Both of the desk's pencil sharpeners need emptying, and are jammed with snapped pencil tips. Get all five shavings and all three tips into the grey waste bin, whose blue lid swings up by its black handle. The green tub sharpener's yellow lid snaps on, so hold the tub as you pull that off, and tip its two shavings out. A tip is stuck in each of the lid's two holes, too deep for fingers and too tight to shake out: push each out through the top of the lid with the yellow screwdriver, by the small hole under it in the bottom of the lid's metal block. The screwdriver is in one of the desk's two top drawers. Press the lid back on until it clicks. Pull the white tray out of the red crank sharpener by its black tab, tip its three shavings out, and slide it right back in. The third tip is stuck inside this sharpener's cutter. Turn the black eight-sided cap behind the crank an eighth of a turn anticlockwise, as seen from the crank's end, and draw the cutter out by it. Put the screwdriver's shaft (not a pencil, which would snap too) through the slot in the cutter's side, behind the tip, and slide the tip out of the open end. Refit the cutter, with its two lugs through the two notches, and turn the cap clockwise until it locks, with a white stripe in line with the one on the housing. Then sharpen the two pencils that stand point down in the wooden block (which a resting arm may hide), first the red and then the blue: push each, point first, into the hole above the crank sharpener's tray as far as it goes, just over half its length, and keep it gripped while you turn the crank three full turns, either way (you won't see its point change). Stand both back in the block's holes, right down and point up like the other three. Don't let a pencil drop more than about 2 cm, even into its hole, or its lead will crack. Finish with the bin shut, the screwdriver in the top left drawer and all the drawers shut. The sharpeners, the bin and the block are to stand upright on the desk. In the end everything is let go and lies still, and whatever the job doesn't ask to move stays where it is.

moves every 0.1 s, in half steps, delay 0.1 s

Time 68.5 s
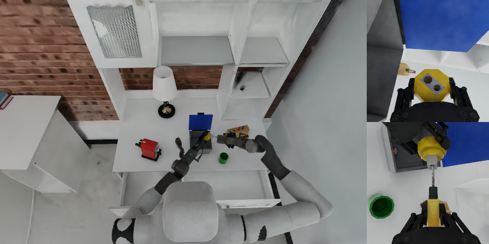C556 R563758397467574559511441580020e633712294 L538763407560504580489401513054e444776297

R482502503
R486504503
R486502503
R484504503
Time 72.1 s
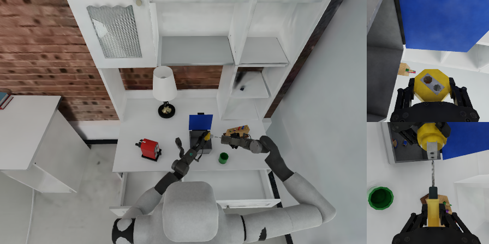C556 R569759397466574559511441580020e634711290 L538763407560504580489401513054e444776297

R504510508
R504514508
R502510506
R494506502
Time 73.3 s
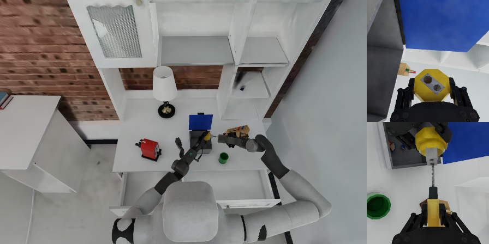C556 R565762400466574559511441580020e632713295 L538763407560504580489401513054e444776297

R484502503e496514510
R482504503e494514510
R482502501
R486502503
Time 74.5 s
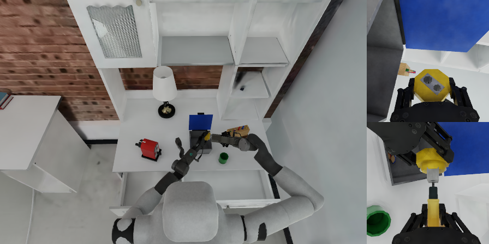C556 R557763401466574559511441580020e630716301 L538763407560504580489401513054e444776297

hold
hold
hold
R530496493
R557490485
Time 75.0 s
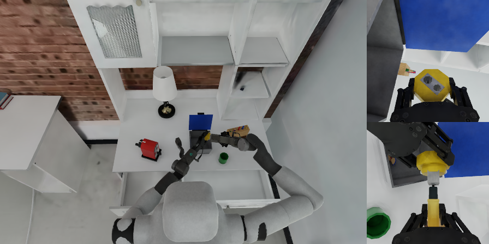C556 R557763401466574559511441580020e630716301 L538763407560504580489401513054e444776297

R548492490
R543492488
R555490483 Le487494511
R547492488 Le485492513
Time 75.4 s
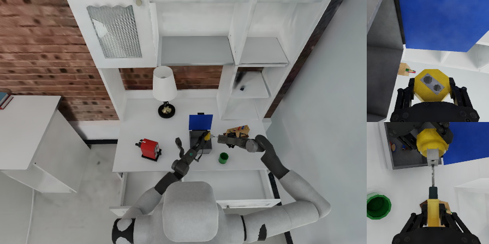C556 R567762399466574559511441580020e632714294 L538764407560504580489401513054e443775297

R538488498
R538482502
R549462518
R545448528
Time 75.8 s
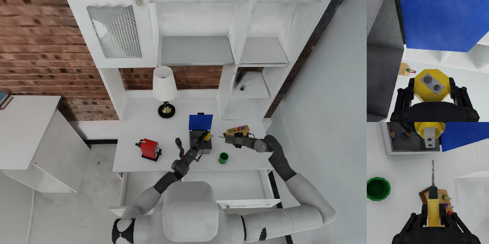C556 R576759398466574558511442581020e634712289 L538764407560504580489401513054e442775298

R538450530
R536452530 L500496498506502506490e481490515
R540448532 L500494496513506513490e471486521
R544440536 L502492496517510517490
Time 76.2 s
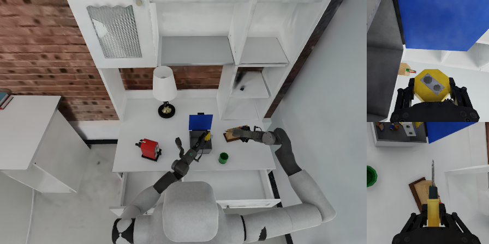C556 R583750404466574558511442581020e633711291 L538763407561503579492401510054e440774300

R529460525 L504494496511508512490
R527460525 L502496496511506513490
R535454526 L502496494515510517490
R538450530 L502494494515510517490
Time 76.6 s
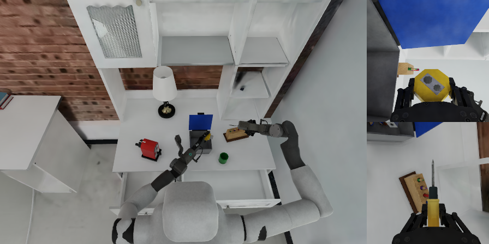C556 R590742409466574558511442581020e632711295 L539762406565503576503400501054e436771303

R521472517 L502494494519510519490
R504490506 L506494490521514523490
L501496488523514527490
L500496490523514527490
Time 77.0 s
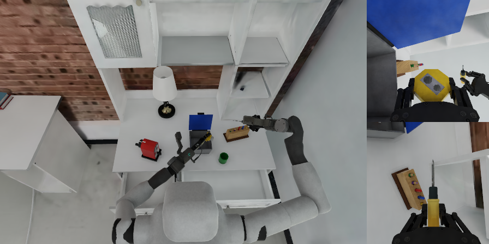C556 R594738412466574559511441580020e631710298 L539761404571503571517402487054e430768306

L503496488523516525490
L504496490525514525490
L502500490523514527490
L501504488523514527490
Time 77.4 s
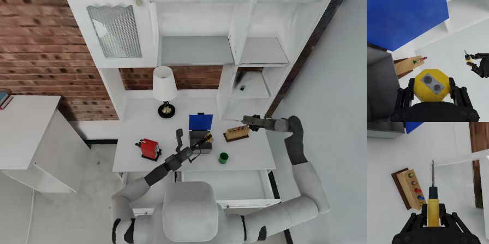C556 R594737412466574559511441580020e631710298 L540761402577505564532411468054e425764310

L501500488525514527490
L503502488523516527490
L503502488523516525490
L502502490523514525490e488484511
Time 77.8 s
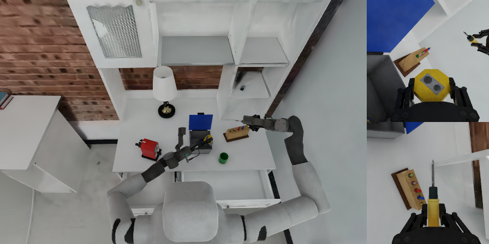C556 R594737412466574559511441580020e631710298 L540761399582510556543425450054e421758314

L499506488523514527490e488484511
L500502490523514525490
L502500490523514525490
L503504488523514525490
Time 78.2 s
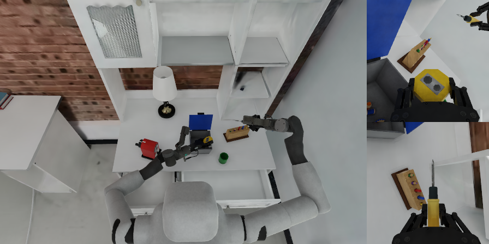C556 R594737412466574559511441580020e631710298 L541763397585517550549444434054e418754317

L501504486523514525490
L501504486523514527490
L501502488525514527490
Re502488496 L501500488525514525490
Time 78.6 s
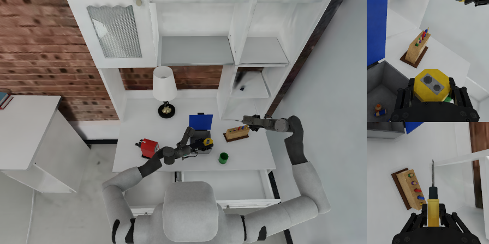C556 R594737412466574559511441580020e631710298 L541764394586525544551466421054e416749320

Re502488496 L501502488523514525490
L501502486523516525490
L501502488523516525490
L502502490523514527490
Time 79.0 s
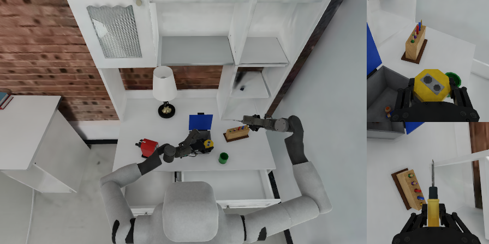C556 R593737412466574559511441580020e631708298 L541765391586533540545489412054e415743323

L502498494515508515490
L502496498504502504490e502502500
hold
hold
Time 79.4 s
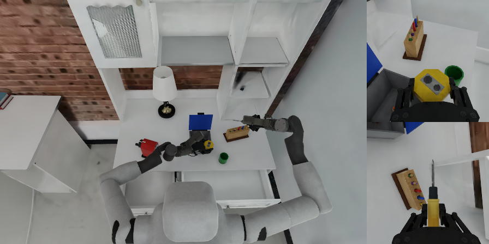C556 R593737412466574559511441580020e631708298 L541765390584538539542500409054e415740325

L502498498
L502498498
hold
hold
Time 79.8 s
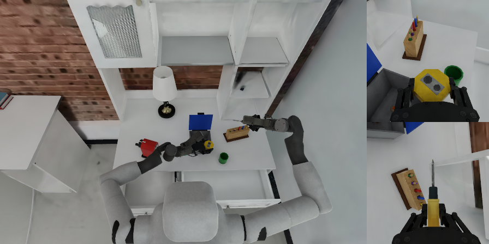C556 R593737412466574559511441580020e631708298 L541765390584538539542500409054e415741325

hold
L530504493
L559508485
L557510481
L553514483
L559516485
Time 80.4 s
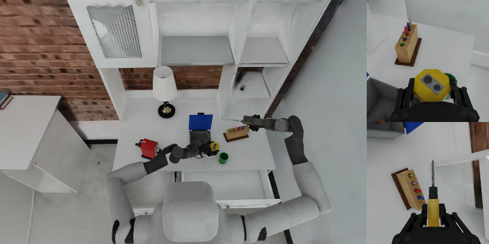C556 R593737412466574559511441580020e631708298 L551766387584537539542500409054e422743327

L571514479
L565518481
L561520483e556526499
L541530488e540528494
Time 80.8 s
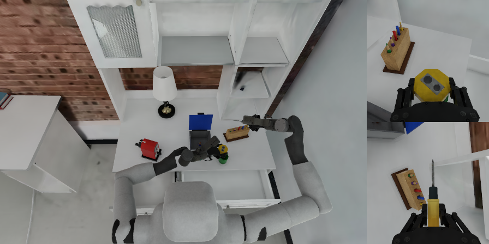C556 R593737412466574559511441580020e631708298 L563768384584537539542500409054e431746329

L526534493
L506544500
L504548496
L500534498
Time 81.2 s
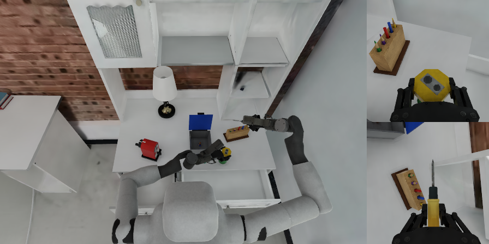C556 R593737412466574559511441580020e631708298 L568775383584537539542500409054e436750328

L500526498
L502526498
L500526498
L498530496
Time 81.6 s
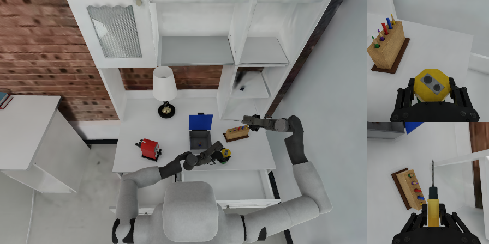C556 R593737412466574559511441580020e631708298 L568778383585536539542500409054e437751327

L496536494
L496540492
L496546492496500506490
L494546492496500506490
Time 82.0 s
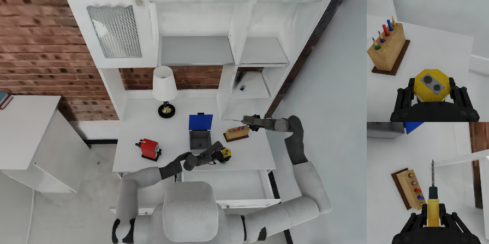C556 R593737412466574559511441580020e631708298 L569778384585534540542501409054e437752327

L492550490494502508490
L491556488494502508490
L492552490494500508490
L494530494
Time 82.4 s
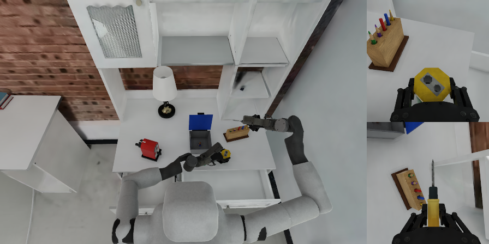C556 R593737412466574559511441580020e631708298 L569781383585535539542500409054e438752327

L494530494496500504490
L494530494496500504490
L494530494496500506490
L492530494496500506490
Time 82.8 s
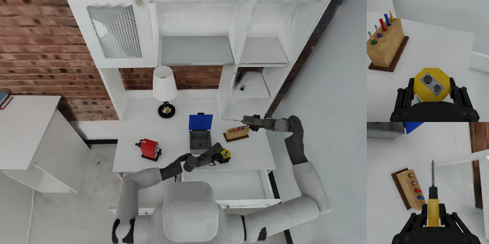C556 R593737412466574559511441580020e631708298 L569781383585534539542500409054e438753327

L492530494496500506490
L492530494496500506490
L492530494496500506490
L492530494496500506490
L492530494496500506490
L494526494495500512490
L494522496493500516490
L496518496491500518490
L498516496491500516490
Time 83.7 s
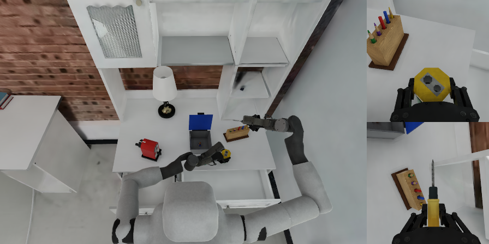C556 R593737412466574559511441580020e631708298 L569781384583540539542500409054e439751328

L500512496491500516490
L498510498491498516490
L498508500493498516490
L498504500493500516490
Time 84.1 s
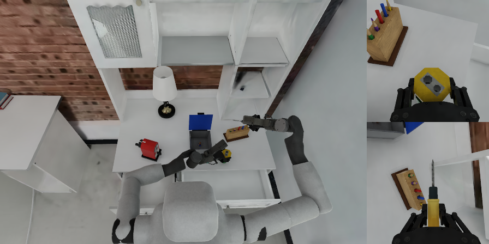C556 R593737412466574559511441580020e631708298 L569781383578550537543500410054e442749330

L498506500494500510490
L498506500
L498504500
hold
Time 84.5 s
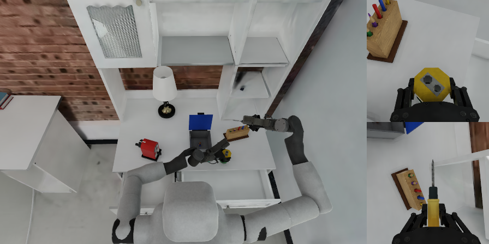C556 R593737412466574559511441580020e631708298 L569782383576555536543500410054e443747331

hold
L496504498498500502490
L494504498498500504490
L494506500
L496508502
L496512500
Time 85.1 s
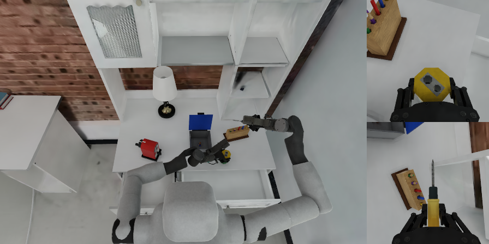C556 R593737412466574559511441580020e631708298 L568782383575556535543500410054e443747332

L496514500498500502490
L494516500
L494518500498500504490
L494520498
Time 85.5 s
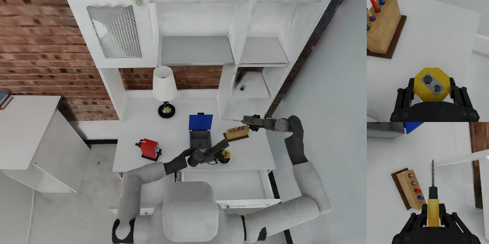C556 R593737412466574559511441580020e631708298 L568784383574557535543499410054e443747331

L494520500
L496512500
L496512498
L496512498
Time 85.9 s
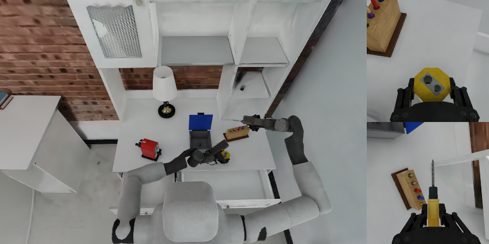C556 R593737412466574559511441580020e631708298 L568786383574557535543500410054e443747331

L496512498
L496512498
L496512498
L496512498
L496510498
L496510498
L496512498
L496514498
L496518498
L498510500
L498500498
L498500498498500504514
L498502500498500504514
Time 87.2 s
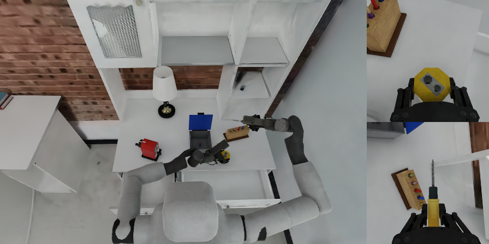C556 R593737412466574559511441580020e631708298 L568786383574558535543500410054e443747331

L500502500500500502513
hold
hold
hold
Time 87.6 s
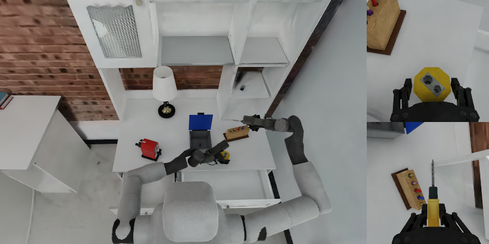C556 R593737412466574559511441580020e631708298 L568786383573559535543500410067e443747331

hold
L486466495
L469436487
L455426490
L454436492502500502500
L448460499504502508500
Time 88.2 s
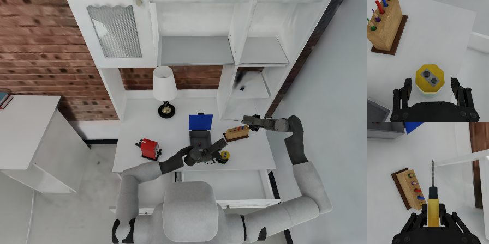C556 R593737412466574559511441580020e631708298 L562776380573559534542500409067e437745332

L444476505508504510500
L432490507509506512500
L426494506509506514500
L426496506511506515500
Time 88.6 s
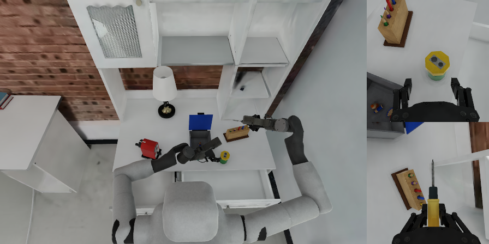C556 R593737412466574559511441580020e631708298 L550772380570563535539507408067e428740332

L426496504511506515500
L424496502509506516500
L422496504509506516500
L422496504511506515500
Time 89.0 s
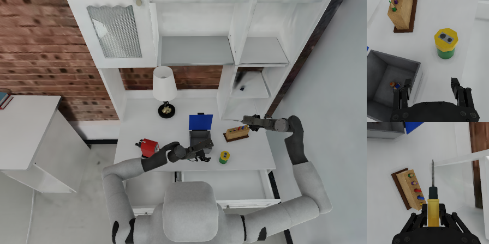C556 R593737412466574559511441580020e631708298 L536771380565567536533517407067e417733330

L422496504511506515500
L424496502511506515500
L424494502511506515500
L422494500509506516500
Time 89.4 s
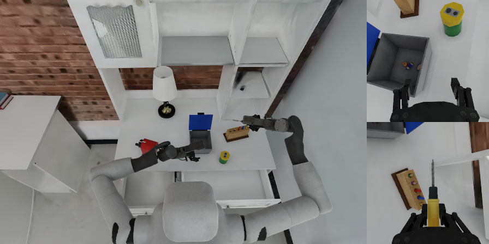C556 R593737412466574559511441580020e631708298 L521770380559571538526528408067e407726326

L422494502509504516500
L424494504511504515500
L424494502511504515500
L424494502509504516500
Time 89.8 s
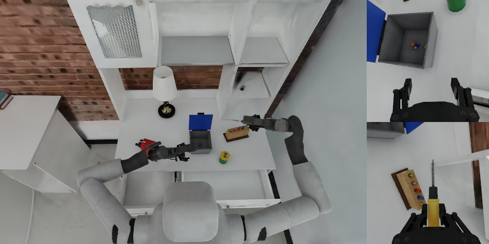C556 R593737412466574559511441580020e631708298 L506770380553575541519537409067e398719320

L424492502509504516500
L424492502511504515500
L424494502511504515500
L424494504509504516500
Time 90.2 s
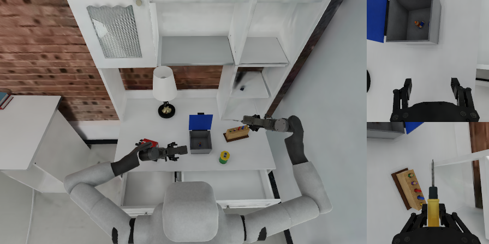C556 R593737412466574559511441580020e631708298 L491768380546577545511545411067e391713312

L422492506509504516500
L424492506509504516500
L424494506509504514500e474498449
L424494506511504513500e475502449
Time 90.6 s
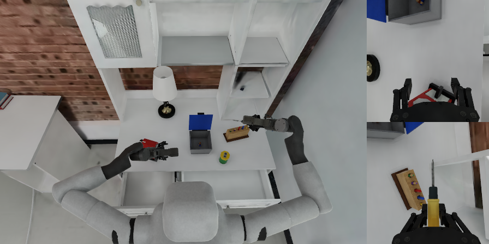C556 R593737412466574559511441580020e631708298 L476767381539579548502552414067e385709303

L424494506509502514500
L426494508509502516500
L424492512509504516500
L424494510509504516500
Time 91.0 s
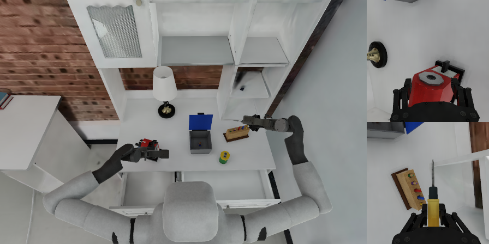C556 R593737412466574559511441580020e631708298 L462766383532579553493557418067e381708294

L423494514511502515500
L427494514509502514500
L435496513507500512500
L450496510504500508500
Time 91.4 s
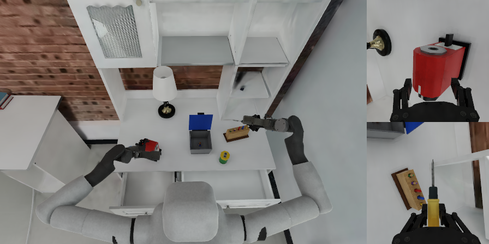C556 R593737412466574559511441580020e631708298 L448765385526578557484562423067e379708286

L462496508504500506500
L464496508504500506500
L468498506502500506500
L472498505502498506500
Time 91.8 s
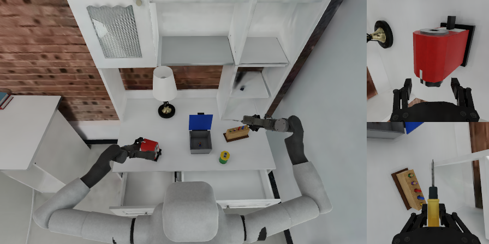C556 R593737412466574559511441580020e631708298 L441764387523577559480563425067e379708283

L478498505
L480500505502500502500
L480500505502500504500
L480498505
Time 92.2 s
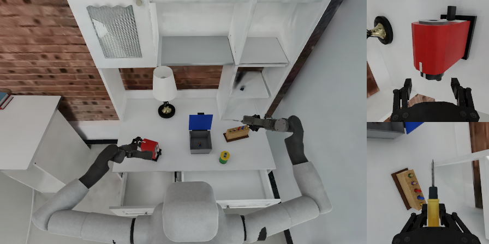C556 R593737412466574559511441580020e631708298 L437764388521577561478564426067e378708281

L482498503502500502500
L486498503
L492500500
L496500500
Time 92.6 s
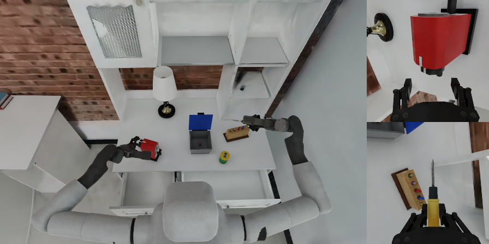C556 R593737412466574559511441580020e631708298 L435764388520576561477565427067e378708281

L496500500
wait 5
L505520512504500500500
L509538522508500498500
L513542515506502498500
L511536513504502498500
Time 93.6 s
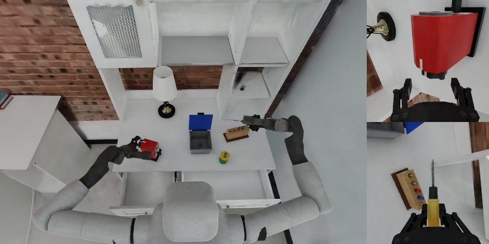C556 R593737412466574559511441580020e631708298 L436768392520573565478568430067e378708282

L511530513504500498500
L509526512
L506522510502500500500
L504512508
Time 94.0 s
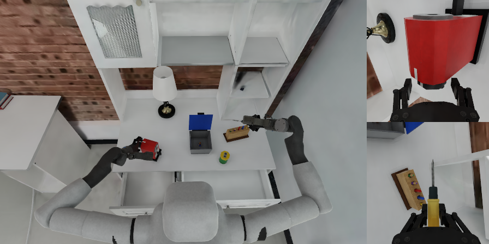C556 R593737412466574559511441580020e631708298 L437773394521571567479570432067e379709284

L504512504
L506510508
L506514510
L504514510
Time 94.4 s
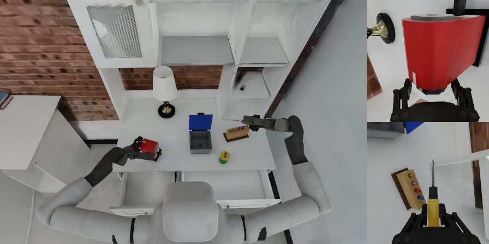C556 R593737412466574559511441580020e631708298 L438775396521571567479571433067e379710286

L504512508
L504506504500502500460
L504502500500502500460
L502502500500500500460
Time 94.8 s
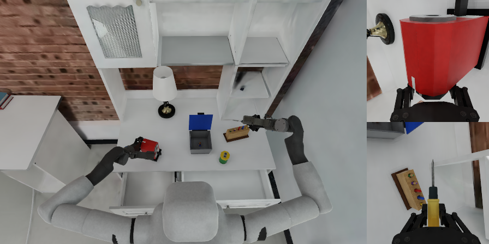C556 R593737412466574559511441580020e631708298 L438776397521571567478571433053e380710288

L502502500500500500460
L502502500500500500460
L502502500500500500460
hold
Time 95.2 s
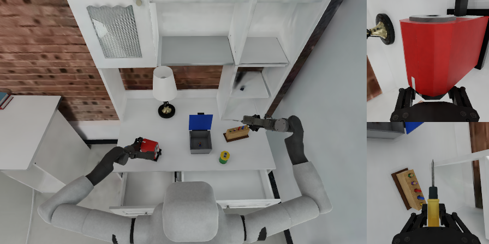C556 R593737412466574559511441580020e631708298 L438776397521571568478571433050e380710289

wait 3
L502502498484500505490
L502502498470500509490
L500502498464500510490
L500502498464500510490
L500502500465500512490
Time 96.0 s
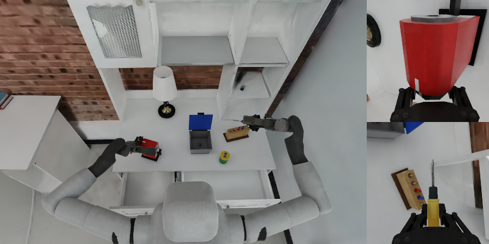C556 R593737412466574559511441580020e631708298 L438776397517583553475555421050e382708296

L502502500465500512490
L502502500465500512490
L500500500465502512490
L500500500466502510490
